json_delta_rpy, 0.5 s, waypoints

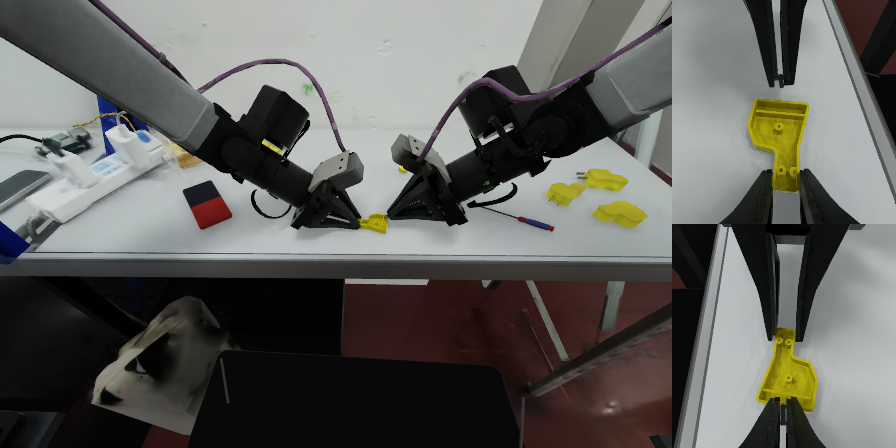R 309 -76 35, 0 79 -62, 100 -3 -4, 3. L 312 -8 15, -9 -82 -57, -100 9 3, 14. Camera -6 4 338, 69 3 -72, 3 -100 -2

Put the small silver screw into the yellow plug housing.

{"right": {"position": {"x": 0.6, "y": 0.1, "z": 8.2}, "rotation": {"roll": 4.0, "pitch": -1.5, "yaw": 0.4}, "grip": 0.00}, "left": {"grip": 0.10}}
